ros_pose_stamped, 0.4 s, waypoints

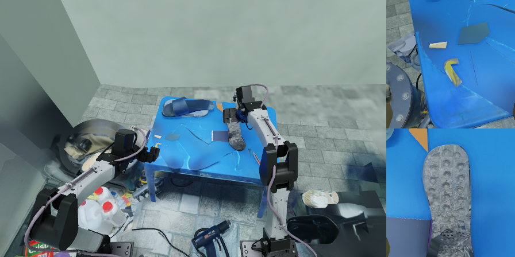R 546 -240 126, 52 2 -85, 5 -100 1, 94. L 396 176 126, 68 -28 -68, -38 -92 0, 94. Camera -109 -41 974, 57 1 -82, -1 -100 -2
right_pose: {position: {x: 0.5456, y: -0.2404, z: 0.1260}, orientation: {x: -0.962, y: -0.023, z: -0.271, w: 0.003}}
right_gripper: {position: 0.0937}
left_pose: {position: {x: 0.3956, y: 0.1756, z: 0.1257}, orientation: {x: 0.899, y: -0.179, z: 0.392, w: 0.078}}
left_gripper: {position: 0.0935}

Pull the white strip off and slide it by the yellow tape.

right_pose: {position: {x: 0.5450, y: -0.2420, z: 0.1222}, orientation: {x: -0.964, y: -0.028, z: -0.264, w: 0.004}}
left_pose: {position: {x: 0.3951, y: 0.1755, z: 0.1255}, orientation: {x: 0.899, y: -0.180, z: 0.393, w: 0.079}}
left_gripper: {position: 0.0939}
